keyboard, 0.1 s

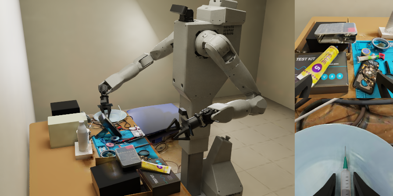R -287 864 1970, 15 80 -58, -99 12 -8, 24. L 122 686 1359, -89 33 -32, -34 -1 94, 89. Camera 884, 0 34 94, 100 0 0

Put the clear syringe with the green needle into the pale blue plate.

R> r1
